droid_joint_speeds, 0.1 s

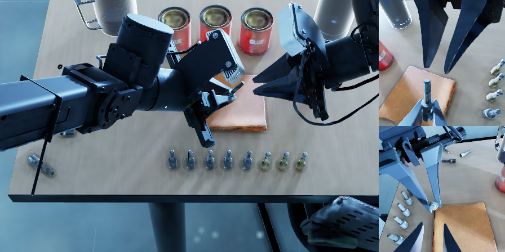R joints 6 127 98 -51 -63 -71, 429 -100 103, -4 89 -45, 99 -3 -15, 20. L joints -33 119 79 1 26 29, 420 -47 83, 36 -75 -56, -93 -36 -11, 12. Camera -6 -11 698, 52 2 -86, 3 -100 0

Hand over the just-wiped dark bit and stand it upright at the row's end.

[0.00, 0.02, 0.00, 0.02, 0.00, -0.02, 0.77, 0.00, 0.00, 0.00, 0.00, 0.00, 0.00, 1.00]
